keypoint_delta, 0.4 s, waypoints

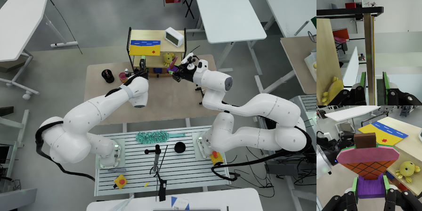R 78 783 534, -71 42 56, 62 0 79, 51. L -108 832 653, 4 -1 100, 0 -100 -1, 29. Camera 1176, -1 93 35, 100 2 0

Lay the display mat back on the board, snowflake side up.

R500500500524500531475500469 L501500533500495499500504499
